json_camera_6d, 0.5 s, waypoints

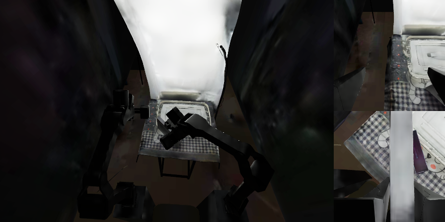R 38 138 749, -26 36 90, 78 -47 41, 16. L -171 -8 725, 4 -17 98, 100 2 -4, 86. Camera 833, -1 -66 -75
{"right": {"position": [0.038, 0.138, 0.749], "rotation": [-0.571, -0.805, 0.160, 0.780, -0.470, 0.414], "gripper": 0.016}, "left": {"position": [-0.171, -0.008, 0.725], "rotation": [0.017, -0.985, -0.171, 0.999, 0.024, -0.040], "gripper": 0.086}}

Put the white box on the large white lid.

{"right": {"position": [0.141, 0.052, 0.867], "rotation": [-0.294, -0.917, 0.270, 0.947, -0.242, 0.210], "gripper": 0.000}, "left": {"position": [-0.171, -0.008, 0.725], "rotation": [0.017, -0.985, -0.172, 0.999, 0.024, -0.040], "gripper": 0.086}}
